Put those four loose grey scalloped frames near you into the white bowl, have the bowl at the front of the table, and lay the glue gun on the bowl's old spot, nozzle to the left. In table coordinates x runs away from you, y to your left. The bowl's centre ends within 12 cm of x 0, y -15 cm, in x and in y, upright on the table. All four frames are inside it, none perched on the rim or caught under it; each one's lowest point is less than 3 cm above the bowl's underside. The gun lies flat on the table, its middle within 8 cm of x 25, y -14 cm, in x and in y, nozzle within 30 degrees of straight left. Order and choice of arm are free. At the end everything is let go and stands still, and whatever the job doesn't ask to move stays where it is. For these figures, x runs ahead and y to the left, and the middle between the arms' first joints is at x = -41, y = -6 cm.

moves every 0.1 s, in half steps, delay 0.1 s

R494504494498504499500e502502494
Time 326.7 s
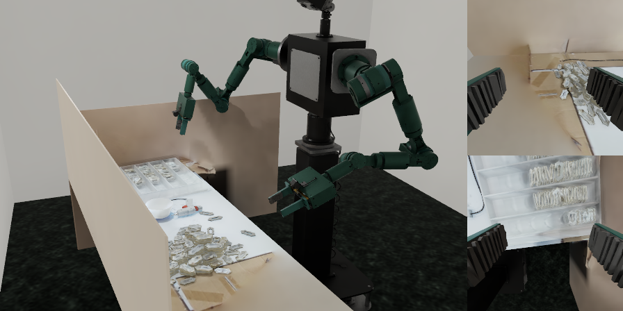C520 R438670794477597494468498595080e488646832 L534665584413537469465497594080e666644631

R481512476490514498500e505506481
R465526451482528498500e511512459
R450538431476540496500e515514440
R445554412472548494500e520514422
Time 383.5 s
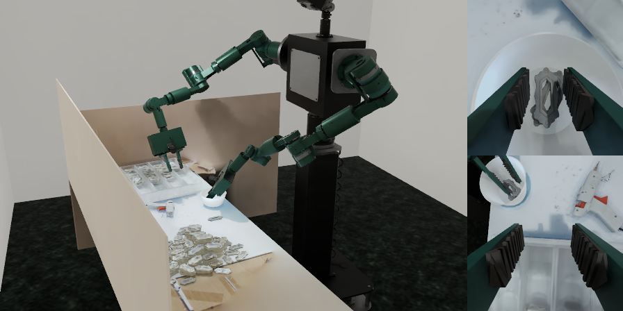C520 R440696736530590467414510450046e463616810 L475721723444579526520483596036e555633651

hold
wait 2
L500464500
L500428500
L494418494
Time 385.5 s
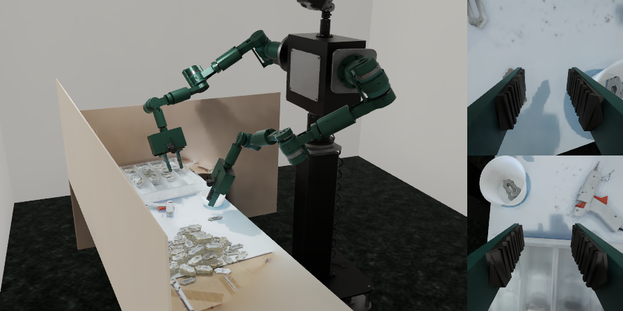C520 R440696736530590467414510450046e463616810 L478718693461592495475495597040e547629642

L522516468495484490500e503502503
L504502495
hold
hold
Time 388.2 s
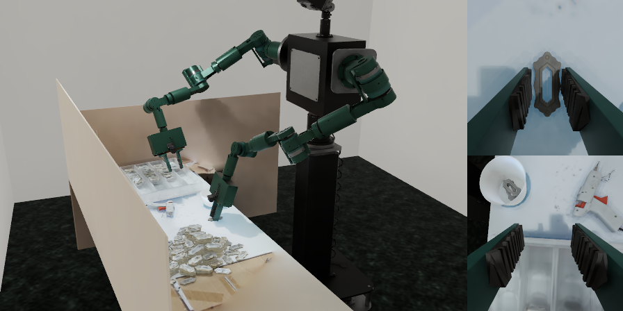C520 R440696736530590467414510450046e463616810 L481728686470595489462498592028e549629648

L500500500500500500490
L500500500500500500495
L500500500500500500495
L500482500500500500495
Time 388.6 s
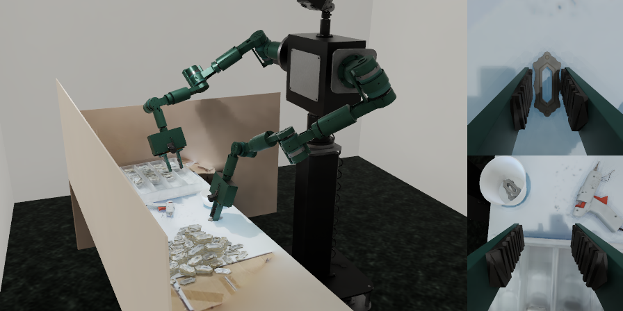C520 R440696736530590467414510450046e463616810 L481728686470595489462498592027e549629648

L500464500500500500505
L496476499
L498494495
hold
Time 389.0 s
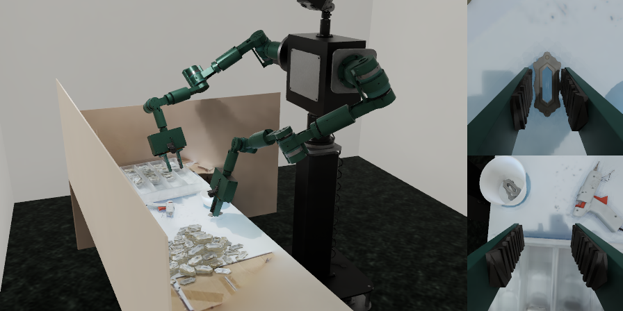C520 R440696736530590467414510450046e463616810 L481723687470595490463498593027e547628644

hold
hold
hold
L482476549506522506500e490490498
L460422658519570524500e472464496
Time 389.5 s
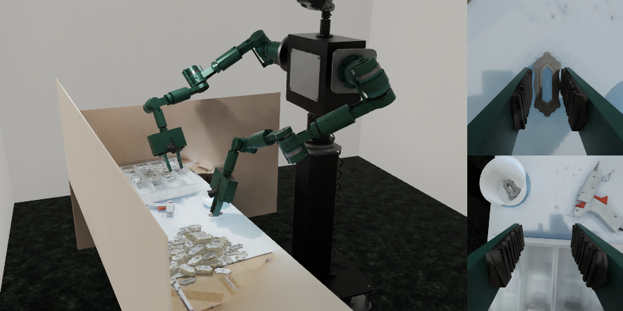C520 R440696736530590467414510450046e463616810 L481723688469595491466497594027e546627644

L471378728528602535500e459446496
L504396684522582527500e467454497
L507454575509534512500e487478500
L500492511
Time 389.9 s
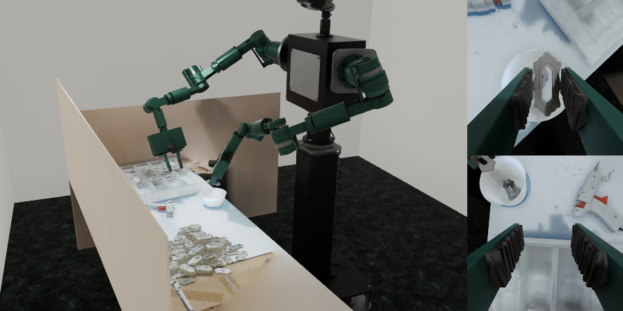C520 R440696736530590467414510450046e463616810 L478704725457586527523481595027e540619644

hold
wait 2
L498510499e505506504
L498534499e518522515
L499560497e533536527
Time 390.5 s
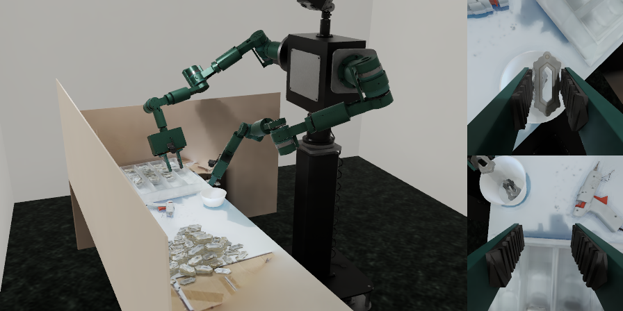C520 R440696736530590467414510450046e463616810 L477705724457586527523481596027e541620644

L502572494e542542532
L507568492e540538529
L508546495e529524521
L504518499e512510509
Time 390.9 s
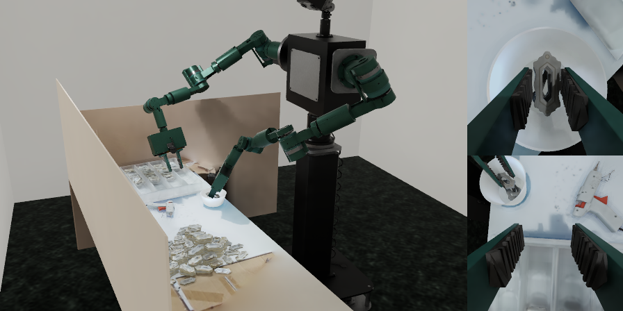C520 R440696736530590467414510450046e463616810 L478719722457586527523482596027e548627649

L503502503
L502500501
hold
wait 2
L500500500500500500514
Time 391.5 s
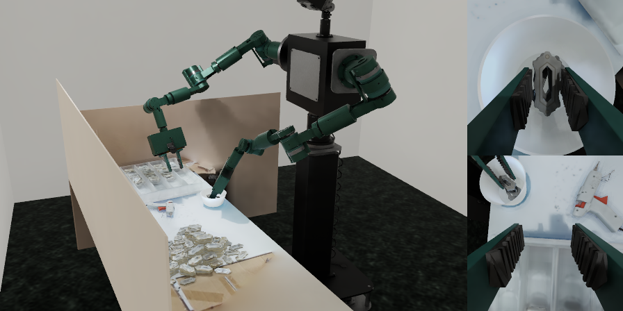C520 R440696736530590467414510450046e463616810 L478721723457586527524482595027e550629650

L498500499500500500514
L500500500500500500507
hold
hold
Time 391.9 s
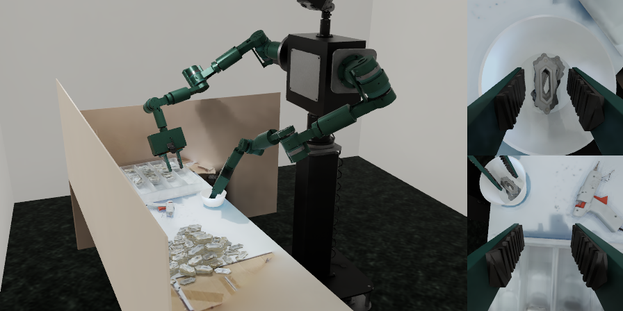C520 R440696736530590467414510450046e463616810 L478721722457586527524482595041e549628650

hold
L499464502
L500428500
L496448501
L494486494
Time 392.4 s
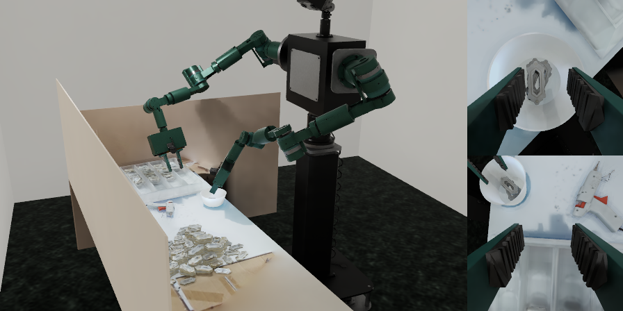C520 R440696736530590467414510450046e463616810 L479712724457586528524481595041e546626646

hold
hold
hold
L502500494496498499500e499498502
L507494479491498497500e494490500
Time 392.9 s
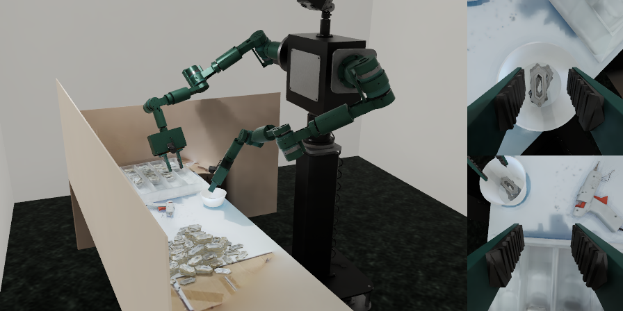C520 R440696736530590467414510450046e463616810 L478711723457586527524482595041e544625645

L519486460482496491500e485482495
L527476444475496487500e479472494
L535466432470496483500e477468494
L540458425466498481500e477466494
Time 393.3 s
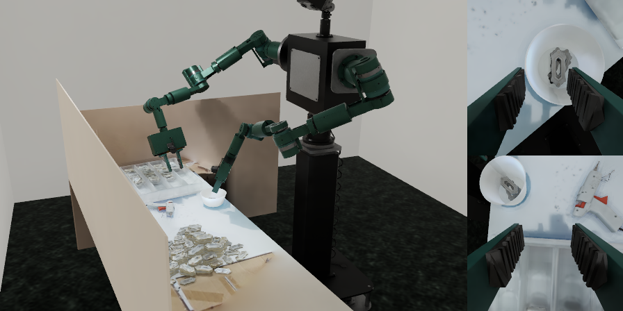C520 R440696736530590467414510450046e463616810 L483708713464592512520495598041e542621644

L542456424467500484500e477466492
L542454432471500485500e480468491
L534460442477502487500e485474495
L520472467486502493500e491484497
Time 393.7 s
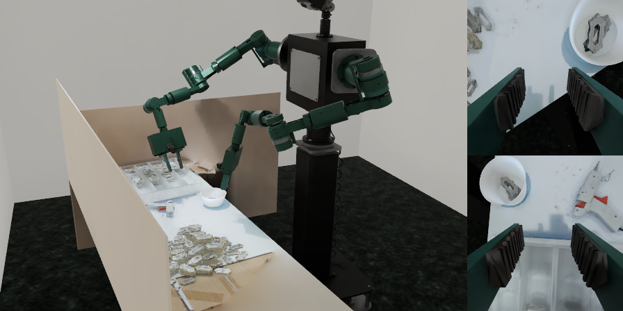C520 R440696736530590467414510450046e463616810 L492699698475596490520515597041e537615642

L507488488494500498500e497494501
hold
hold
hold
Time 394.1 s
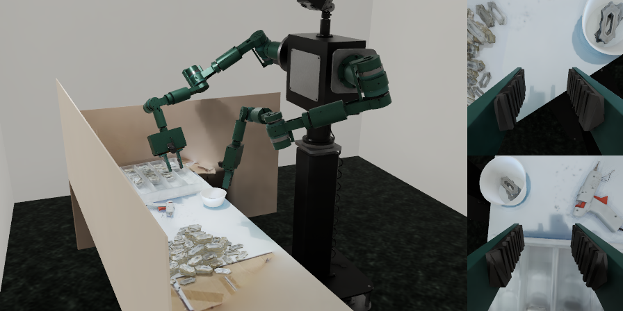C520 R440696736530590467414510450046e463616810 L494697695477596486521519596041e536613641

hold
hold
hold
hold
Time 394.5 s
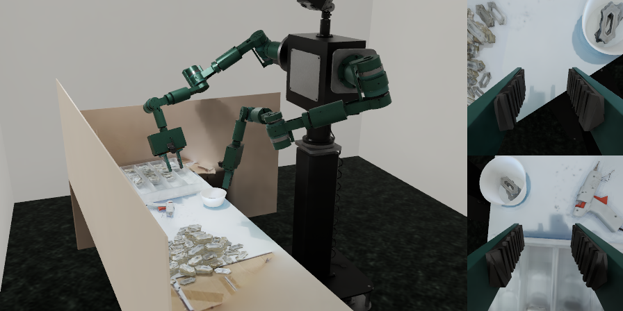C520 R440696736530590467414510450046e463616810 L494697695477596486521519596041e536613641

hold
hold
hold
hold
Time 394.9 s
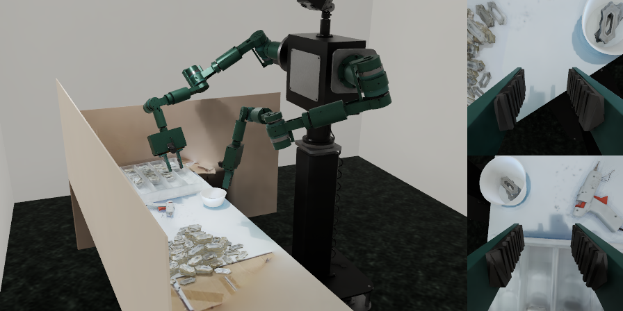C520 R440696736530590467414510450046e463616810 L494697695477596486521519596041e536613641

hold
hold
hold
hold
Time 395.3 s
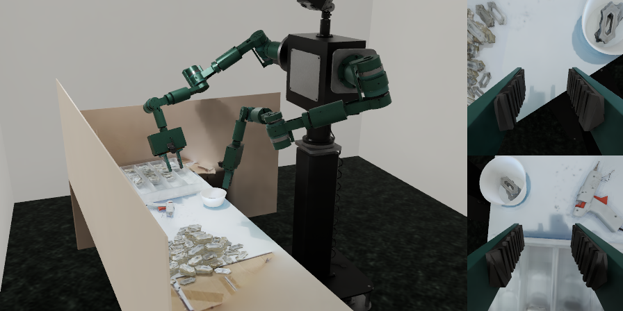C520 R440696736530590467414510450046e463616810 L494697695477596486521519596041e536613641

done
